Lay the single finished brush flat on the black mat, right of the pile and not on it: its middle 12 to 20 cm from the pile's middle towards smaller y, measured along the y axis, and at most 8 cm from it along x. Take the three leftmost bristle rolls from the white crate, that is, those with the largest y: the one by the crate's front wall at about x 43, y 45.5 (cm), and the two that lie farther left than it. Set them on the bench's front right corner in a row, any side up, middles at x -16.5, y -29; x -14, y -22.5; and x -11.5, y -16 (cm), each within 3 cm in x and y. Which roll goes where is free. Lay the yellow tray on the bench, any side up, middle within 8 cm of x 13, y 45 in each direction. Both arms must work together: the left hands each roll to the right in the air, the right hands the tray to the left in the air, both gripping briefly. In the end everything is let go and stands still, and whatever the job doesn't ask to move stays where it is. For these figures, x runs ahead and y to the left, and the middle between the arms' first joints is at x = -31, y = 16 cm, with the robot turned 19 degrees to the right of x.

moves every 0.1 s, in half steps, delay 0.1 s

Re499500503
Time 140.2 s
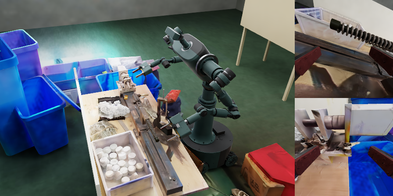C534 R471785759412537469467502594086e603765806 L526784558412537470458470586086e653780612

R504502503e500496509 L497496499
R506502506501498497500e498492522 L496496497
R506502511e494490535
R506504515503496496500e490486546
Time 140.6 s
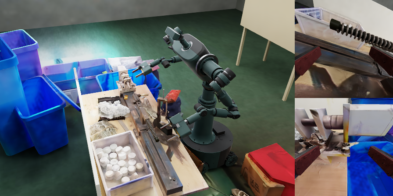C534 R471785761413538468466501594086e601763812 L526784558412537470458470586086e652780612

R507504517504494495500e485482553
R507502517503494494500e483476561
R506502520503494494500e476470569
R507502521503492494500e470462577
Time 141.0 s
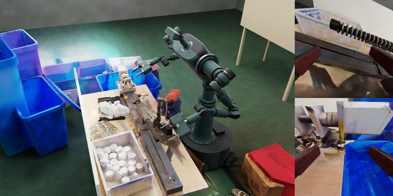C534 R471786765416542466462500592086e596758826 L526784558412537470458470586086e653780611

R507500521505492493500e465456579
R507500521507492492500e457448581
R506498520506490490500e449440583
R506496520506490490500e443432580
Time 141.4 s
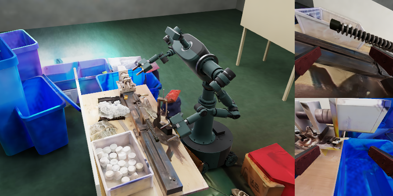C534 R471785770421548462456498590086e585746843 L526784558412537470458470586086e653780611

R507496517508492489500e436424577
R507496512508490489500e426418570
R505494509508488489500e418408564
R506496506509490486500e409404555
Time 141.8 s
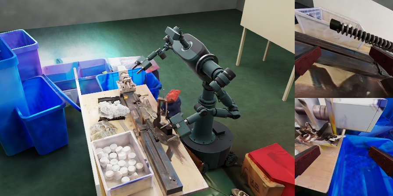C534 R471784773427556460451498587086e571731856 L526784558412537470458470586086e653780611

R507494501510490485500e403400542
R510494497511490487500e400398528
R511496494510490485500e397394514
R512498489510488485500e394396500
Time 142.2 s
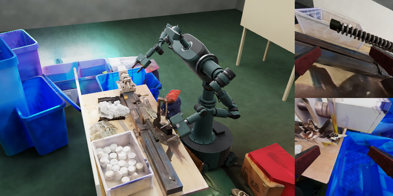C534 R472781772437566460444497583086e546706862 L526784558412537470458470586086e653780611

R514498484510490485500e391396485
R517502482510490485500e389400470
R519504481510490485500e393404457
R525506478510490485500e397412441
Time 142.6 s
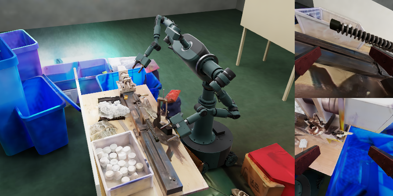C534 R474780768445574461438496579086e524686855 L526784558412537470458470586086e653780611

R533514476511492483500e398416427
R533516476511494483500e391402401
R520506483515492490500e396396388
R527508479514490488500e418430396
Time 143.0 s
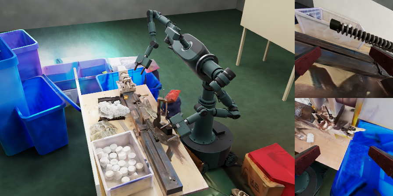C534 R478782763454581464435497576086e507673841 L526784558412537470458470586086e653780611

R535514477511492487500e432450400
R536514479510494488500e438462399
R540516481510494488500e448468401
R538516482511494490500e455476402
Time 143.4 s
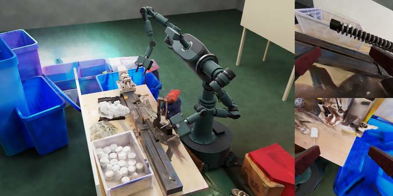C534 R484784758462587468432497573086e493662819 L526784558412537470458470586086e653780611

R537516485511494490500e464482406
R536516488508496489500e472486413
R536514490509496491500e479492421
R532512492508496494500e482496428
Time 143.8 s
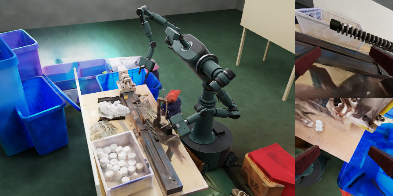C534 R491787754469591473429497570086e487658800 L526784558412537470458470586086e653780611

R528512494505498493500e488498439
R525512496505498493500e491500448
R521510498504498495500e493502461
R518506500e494504472
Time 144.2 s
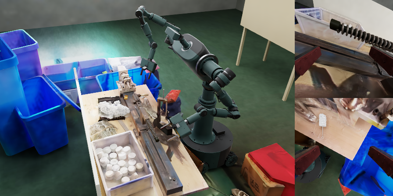C534 R495788752472593475427497569086e485657788 L526784558412537470458470586086e653780611

R513504502e497502486
R509504504e498502496
R508504503
R506504503
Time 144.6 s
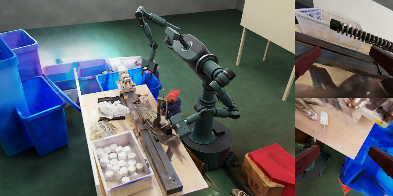C534 R496789752472593475427496568086e484657785 L526784558412537470458470586086e653780611

R506504503
R506502503
R504502503
hold
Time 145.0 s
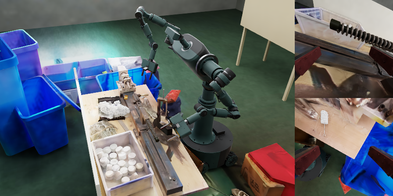C534 R496789752473593475427497568086e483660780 L526784558412537470458470586086e653780611

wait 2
R487508489501498502500e496504480
R459530452499492507500e481526433
R442552395493488513500e470558387
R457562346486488512500e472580366
R489558329480490506500e485584377
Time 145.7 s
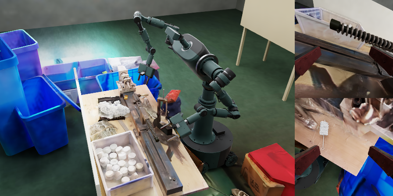C534 R487800727468589467423496564086e480668765 L526784558412537470458470586086e653780611

R505536377483494502500e496558423
R507512449491498500500e499524469
R506504494
hold
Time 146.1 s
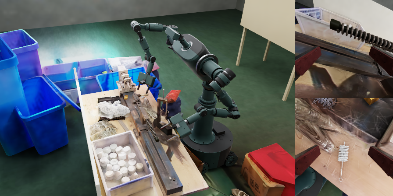C534 R488803716468586461422500562086e478676754 L526784558412537470458470586086e653780611

hold
hold
R502520499500504500500e497522486
R506558499500512500500e490568464
R509564500502512499500e492578463
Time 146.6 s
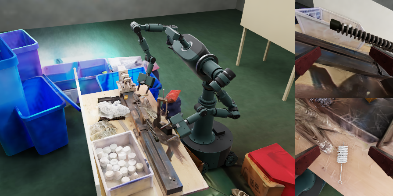C534 R488808716466586462425500566086e478680752 L526784558412537470458470586086e653780611

R507532501e498538483
R503506501
hold
hold
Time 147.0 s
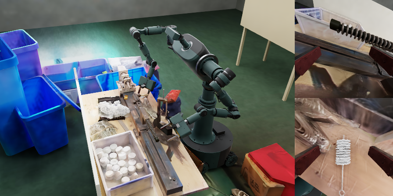C534 R489813716466587464426499568086e477687749 L526784558412537470458470586086e653780611

hold
R499504498500500500493
R501506497498500501493
R502508499500500500485
R502508499500500500485
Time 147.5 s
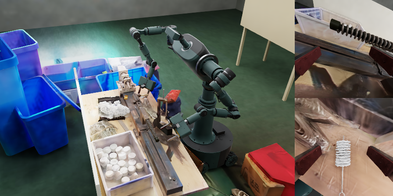C534 R489814716465586463426499568073e477688748 L526784558412537470458470586086e653780611

R501506497500500500485
R501508497500500500485
R501506497500500500488
R500502500501500502485
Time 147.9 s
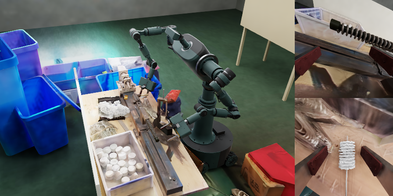C534 R490815714466586462426501568051e477689747 L526784558412537470458470586086e653780611

R499502503501500502485
R499502503502500499485
R497500504500500500485
R497502504501500502485
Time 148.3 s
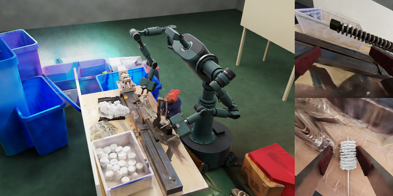C534 R490815715466586463426500568033e477690747 L526784558412537470458470586086e653780611

R497502504502500499485
R502498499500500500485
R502500499500500500486
R499500498500500500493
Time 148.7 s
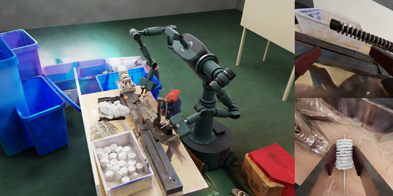C534 R489815716465586464427499568025e477690747 L526784558412537470458470586086e653780611

R500500500500500500493
R500500500500500500493
hold
hold
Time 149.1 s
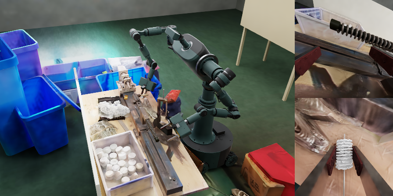C534 R489815715465586464427499568025e477687747 L526784558412537470458470586086e653780611

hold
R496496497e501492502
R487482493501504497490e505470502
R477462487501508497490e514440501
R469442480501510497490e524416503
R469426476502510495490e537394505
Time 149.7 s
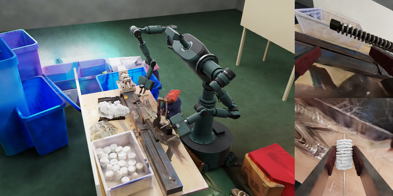C534 R484806712466588467431500572025e482674748 L526784558412537470458470586086e653780611

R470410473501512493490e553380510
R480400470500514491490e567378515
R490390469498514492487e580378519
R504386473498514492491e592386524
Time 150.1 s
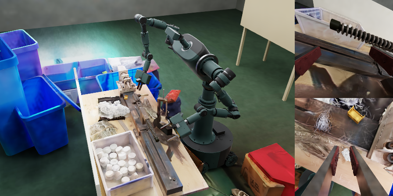C534 R481784707469590470439505579011e497651752 L526784558412537470458470586086e653780611

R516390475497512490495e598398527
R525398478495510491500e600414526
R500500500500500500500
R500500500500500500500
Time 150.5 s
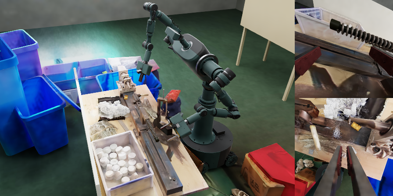C534 R484773704472591471443509582007e510637755 L526784558412537470458470586086e653780611

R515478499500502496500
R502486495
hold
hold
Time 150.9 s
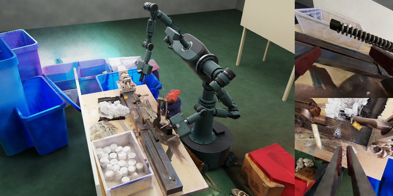C534 R486770703473591470443510582007e510637755 L526784558412537470458470586086e653780611

hold
R500500500500502500540
R500500500500502500540
R500500500500500500531
R500500500500500500513
